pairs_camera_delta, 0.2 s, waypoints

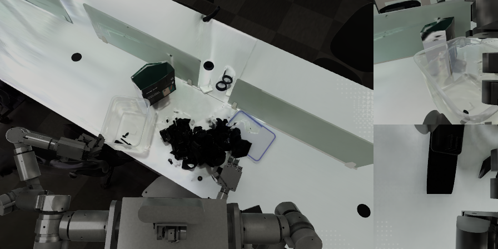R 220 265 1283, -2 21 98, -82 55 -14, 63, tips -60 -56 143, -76 -128 142, -53 -148 141, -6 -90 63. L -469 71 1114, -1 -51 86, 100 0 1, 44, tips -58 83 128, -64 133 124, -41 158 128, -11 105 32. Camera 1348, 1 -35 -94

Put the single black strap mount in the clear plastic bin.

R: position x=+1 y=+2 z=+6 rotation rx=-0.9 ry=+0.4 rz=-0.1 grip=+1 ring ring_x=+0 ring_y=+0 ring_z=+0 | L: position x=+0 y=+0 z=+0 rotation rx=-0.1 ry=+0.0 rz=+0.0 grip=+1 thumb thumb_x=+0 thumb_y=+1 thumb_z=-1 index index_x=+0 index_y=-1 index_z=+0 middle middle_x=+0 middle_y=-1 middle_z=+0 ring ring_x=+0 ring_y=+0 ring_z=+0
